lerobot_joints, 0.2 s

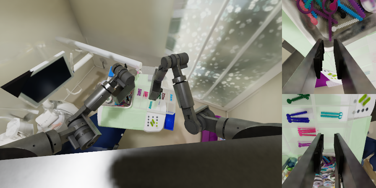R joints 131 -104 -89 -79 -12 117 126, 478 -99 129, 5 17 -98, -96 27 0, 15. L joints 45 111 -61 -56 -7 109 -103, 483 63 70, -6 -6 -100, 75 -66 0, 13. Torso joints 361. Base. Head -5 58. Camera 64 -6 816, 53 -4 -85, -8 -100 -1
{"right_j1.pos": 130.7, "right_j2.pos": -104.0, "right_j3.pos": -89.0, "right_j4.pos": -79.4, "right_j5.pos": -11.5, "right_j6.pos": 116.8, "right_j7.pos": 125.6, "right_grip.pos": 15, "left_j1.pos": 45.4, "left_j2.pos": 111.3, "left_j3.pos": -60.7, "left_j4.pos": -55.6, "left_j5.pos": -7.5, "left_j6.pos": 108.8, "left_j7.pos": -102.8, "left_grip.pos": 14, "t1.pos": 360.7, "forward.pos": 0.0, "left.pos": 0.0, "turn_left.pos": 0.0, "pan.pos": -5.0, "tilt.pos": 57.9}

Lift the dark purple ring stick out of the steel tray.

{"right_j1.pos": 130.7, "right_j2.pos": -104.0, "right_j3.pos": -89.0, "right_j4.pos": -79.4, "right_j5.pos": -11.5, "right_j6.pos": 116.8, "right_j7.pos": 125.6, "right_grip.pos": 16, "left_j1.pos": 45.4, "left_j2.pos": 111.4, "left_j3.pos": -60.9, "left_j4.pos": -55.6, "left_j5.pos": -7.2, "left_j6.pos": 108.8, "left_j7.pos": -102.8, "left_grip.pos": 13, "t1.pos": 360.7, "forward.pos": -0.1, "left.pos": -0.3, "turn_left.pos": 0.0, "pan.pos": -4.8, "tilt.pos": 57.8}
